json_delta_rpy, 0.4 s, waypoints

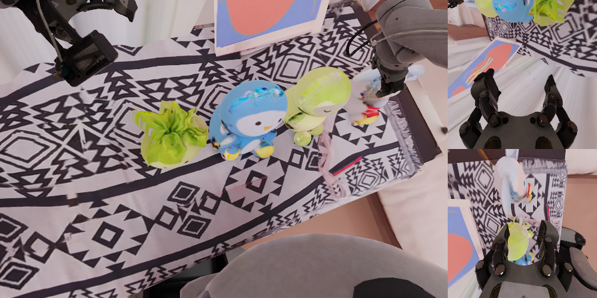R 458 -363 244, 5 -50 -86, -97 -24 9, 61. L 458 237 374, 17 -62 -77, -28 72 -64, 95. Camera 151 202 856, 22 -27 -94, -6 -96 26

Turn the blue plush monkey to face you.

{"right": {"position": {"x": -14.4, "y": -0.8, "z": 6.9}, "rotation": {"roll": 0.0, "pitch": -0.3, "yaw": 1.9}, "grip": 0.52}, "left": {"position": {"x": -0.2, "y": 0.0, "z": -0.1}, "rotation": {"roll": -0.7, "pitch": -0.4, "yaw": 0.4}, "grip": 0.80}}
